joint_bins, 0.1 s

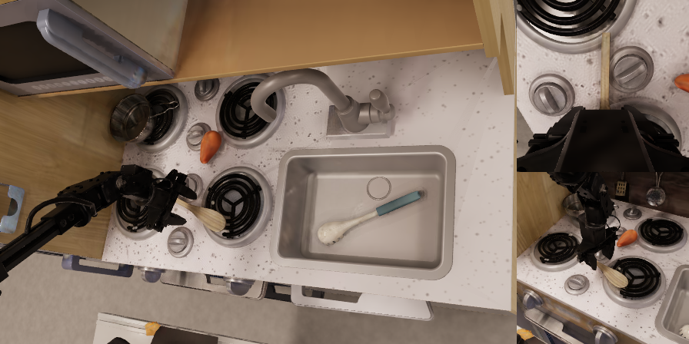R joints 4 12 36 3 40 -68, 269 19 112, 1 0 -100, 94 -35 1, 37. Camera 139 -503 767, 24 49 -84, 11 -87 -48

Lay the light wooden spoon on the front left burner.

127 133 128 130 125 125 170
